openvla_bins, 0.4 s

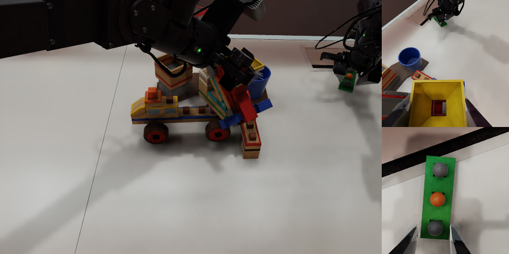R 393 -116 804, 13 36 92, 94 27 -23, 35. L 77 -102 527, 66 12 74, 52 63 -57, 56. Camera 533, 2 -68 -74

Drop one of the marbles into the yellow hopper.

128 131 133 128 125 127 99 127 129 130 128 128 128 44
